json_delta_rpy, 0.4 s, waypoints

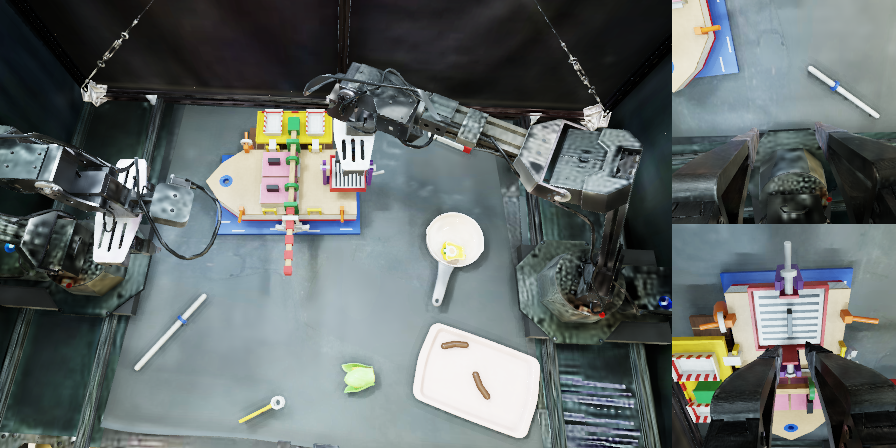R 196 -22 170, 3 -2 -100, -100 -6 -2, 18. L 9 276 236, 0 -17 -99, -100 0 0, 45. Camera -208 -18 899, 35 2 -94, 6 -100 0

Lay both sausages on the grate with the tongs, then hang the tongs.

{"right": {"position": {"x": 52.7, "y": -40.8, "z": 18.8}, "rotation": {"roll": -7.3, "pitch": -0.6, "yaw": -4.9}, "grip": 0.31}, "left": {"position": {"x": 0.0, "y": 0.0, "z": 0.1}, "rotation": {"roll": 0.0, "pitch": 0.0, "yaw": -0.1}, "grip": 0.72}}
